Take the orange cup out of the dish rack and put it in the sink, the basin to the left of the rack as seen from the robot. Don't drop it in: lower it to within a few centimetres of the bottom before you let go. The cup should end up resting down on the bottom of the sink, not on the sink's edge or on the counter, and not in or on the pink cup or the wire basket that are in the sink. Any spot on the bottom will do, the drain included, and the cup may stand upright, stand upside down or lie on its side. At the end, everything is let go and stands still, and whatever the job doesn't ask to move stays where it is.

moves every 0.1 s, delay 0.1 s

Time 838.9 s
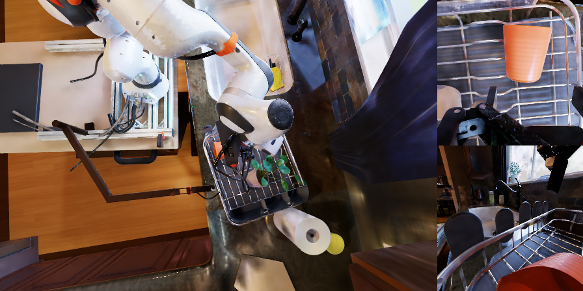C582 R513699276480598495477500597082e437585342

R490547496
R488549497
R489546499
R491537499
R493529500
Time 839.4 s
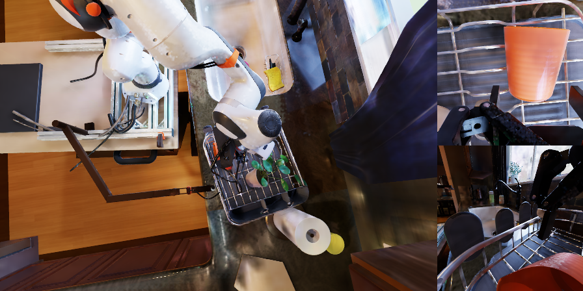C582 R510714274480598495478500597080e442587341

R495520500
R496513501
R497507501
R497504501
R498502502
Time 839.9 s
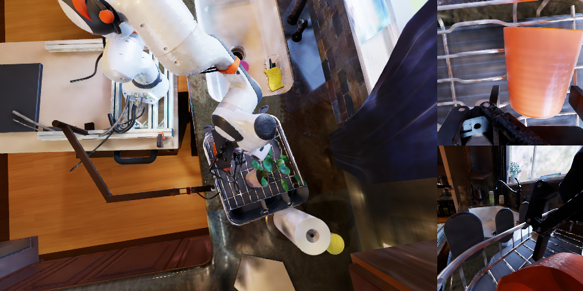C582 R509720274479598495478500597080e446589340

R498502502
R498502502
R497502502
R498501502501501500460
R498501501501501500460
R499500501500500500460
R499500500500500500460
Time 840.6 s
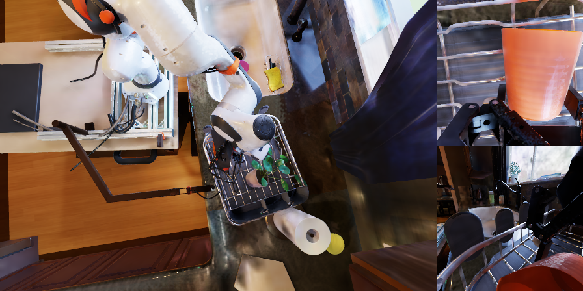C582 R508721274480598496478500598063e446589339

R499500500500500500460
R499500500500500500460
R499500500500500500460
R499500500
R501490501
R503481501
R507464502
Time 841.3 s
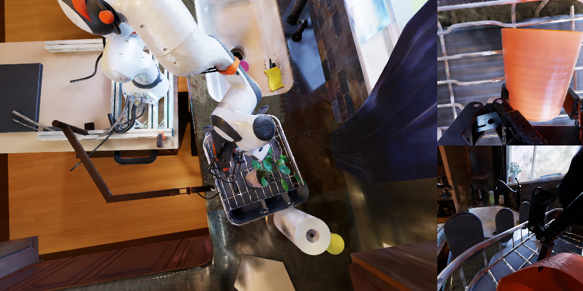C582 R508721274480598496478500598060e445588340

R510448503
R513432513
R514422524
R512428548
R508437567
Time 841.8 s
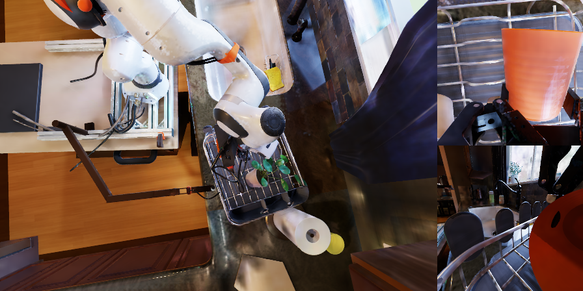C582 R513704277482598498477498597060e438586342

R502456582497502500490
R497471590497503499490
R490484593497504498490
R486491593497504498490
R486494593497505497490
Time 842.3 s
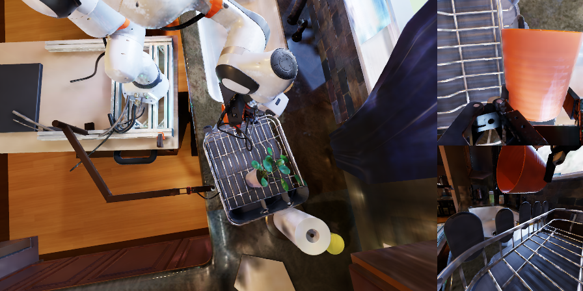C582 R517691308484599499477497597060e422583348

R488495593498505496490
R490496594499505495490
R492498594499505494490
R493502593499506494490
R494506592500506494490
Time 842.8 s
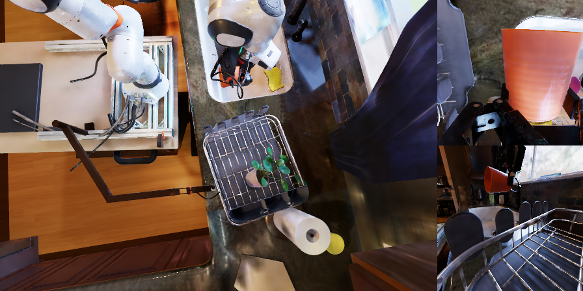C582 R514691344488599499479499598060e411583352

R494511591500506494490
R495515590500505494490
R495521588500505495490
R496527587500505495490
R497536584500506496490
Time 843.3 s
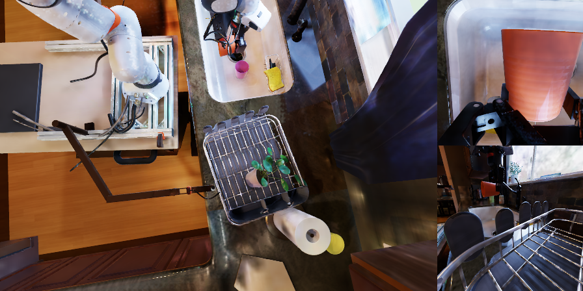C582 R513697378496600500481499598060e409583354

R499545583500506497490
R499556578500505499490
R500564574500504500490
R500574565500503502490
R502581558499503502490
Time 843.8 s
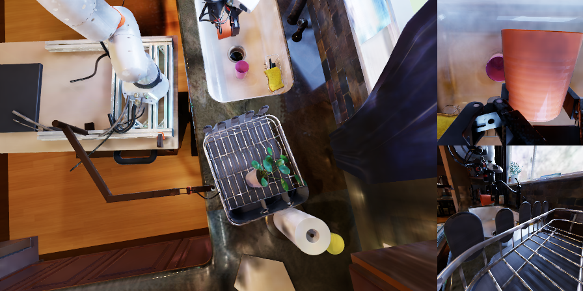C582 R511714406502600501484499599060e423583361

R504588546498502502490
R506593540499502502490
R505597531499502502490
R506600523499502502490
R506595516
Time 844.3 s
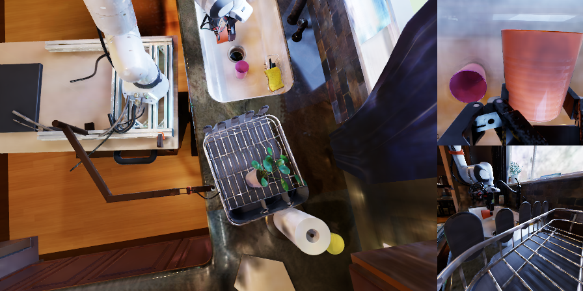C582 R510745419501600501485499599060e452592371

R507590512
R507579510
R507569510
R507556509
R506547509
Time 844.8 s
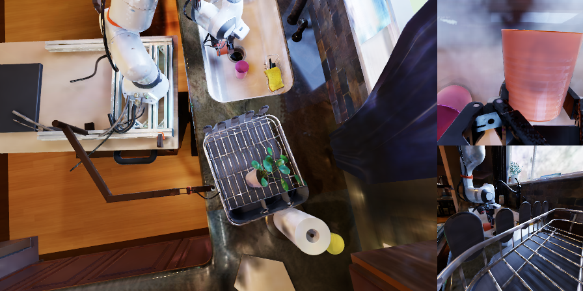C582 R510774420499600501486498599060e473610383

R506534508
R505525507
R504515507
R503509506
R502505505
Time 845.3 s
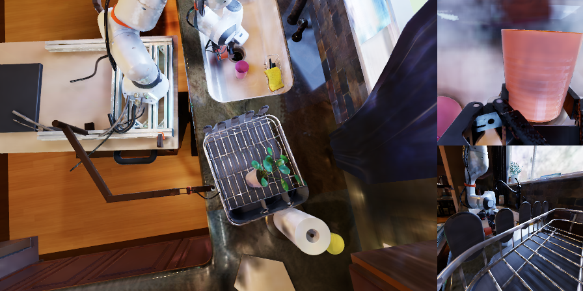C582 R511784421499600501486499599060e478619388

R501504505
R501503504
R500504504
R500504504
R500503502
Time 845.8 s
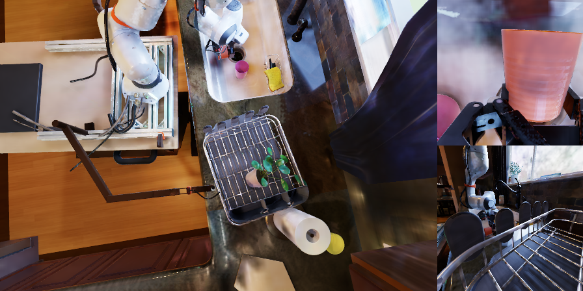C582 R512785422500600501485499599060e478619389

R500502501
hold
R500500498
R500499498
R499499498
